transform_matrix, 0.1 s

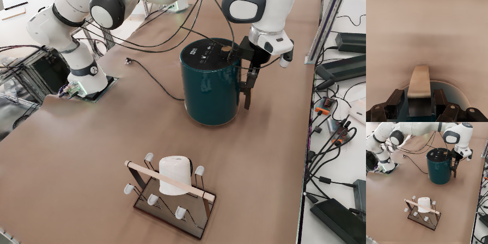R 765 63 131, -11 -1 -99, 4 -100 0, 44. Camera 831 -556 646, -34 56 -75, 91 39 -12
matrix: 0.993 0.045 -0.112 0.765 0.044 -0.999 -0.008 0.063 -0.112 0.003 -0.994 0.131; gripper: 0.044

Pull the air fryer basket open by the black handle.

matrix: 0.992 0.047 -0.113 0.764 0.046 -0.999 -0.008 0.063 -0.113 0.003 -0.994 0.131; gripper: 0.004
